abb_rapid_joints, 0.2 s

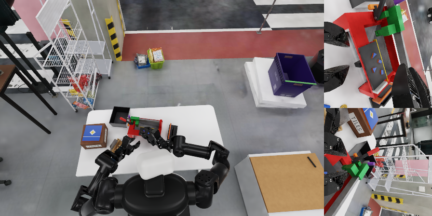R joints -54 -40 77 -123 -69 20 -38, 476 89 231, 71 61 -36, 65 -76 0, 30. L joints 9 38 -6 -137 36 59 0, 439 149 123, 69 -42 -59, -55 -84 -4, 37. Camera -113 -26 1424, 55 -2 -84, -4 -100 0
T_ROB_R: MoveAbsJ [-53.9,-40.0,76.6,-122.6,-69.1,19.6,-38.3], vmax, fine, tool0;
T_ROB_R: g_MoveTo 30.1;
T_ROB_L: MoveAbsJ [8.5,37.5,-6.1,-137.0,35.6,58.7,0.4], vmax, fine, tool0;
T_ROB_L: g_MoveTo 36.8;

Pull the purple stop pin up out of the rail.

T_ROB_R: MoveAbsJ [-57.6,-26.6,73.3,-110.6,-73.9,25.7,-43.3], vmax, fine, tool0;
T_ROB_R: g_MoveTo 29.7;
T_ROB_L: MoveAbsJ [13.3,32.6,0.3,-136.3,35.6,53.8,3.9], vmax, fine, tool0;
T_ROB_L: g_MoveTo 37.5;
